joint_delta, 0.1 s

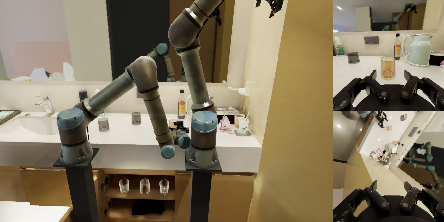R joints -10 -106 58 -42 -45 -40, 276 -603 1254, 70 -11 -71, 63 55 54, 88. L joints 5 -36 109 -149 -11 75, 448 -185 539, 98 14 -17, 14 -99 0, 88. Camera -884 -186 1156, 94 5 -35, 5 -100 0

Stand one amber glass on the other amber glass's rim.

L516521489439502551500
